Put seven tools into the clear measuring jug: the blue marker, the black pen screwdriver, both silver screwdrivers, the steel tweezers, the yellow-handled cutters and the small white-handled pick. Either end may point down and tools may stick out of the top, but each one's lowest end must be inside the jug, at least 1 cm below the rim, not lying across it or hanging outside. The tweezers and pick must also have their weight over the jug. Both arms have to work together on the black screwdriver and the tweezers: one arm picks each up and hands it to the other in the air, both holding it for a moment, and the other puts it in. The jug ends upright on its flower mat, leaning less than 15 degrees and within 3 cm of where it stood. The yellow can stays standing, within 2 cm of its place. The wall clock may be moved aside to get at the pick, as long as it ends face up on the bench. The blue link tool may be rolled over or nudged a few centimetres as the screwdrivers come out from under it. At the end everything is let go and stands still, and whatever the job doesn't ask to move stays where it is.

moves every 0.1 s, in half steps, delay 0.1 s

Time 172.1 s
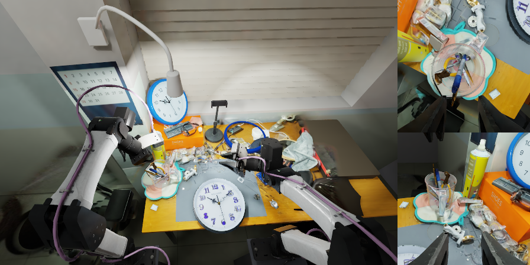C549 R521649336409527532529485594027 L451650337532594515552497414027

hold
hold
hold
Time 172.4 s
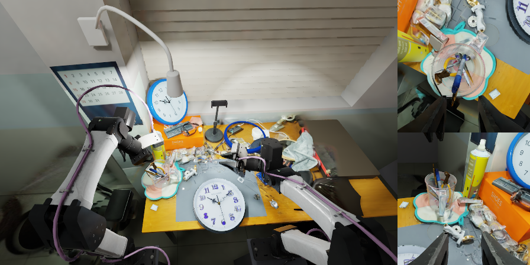C549 R521649336409527532529485594027 L451650337532594515552497414027

done
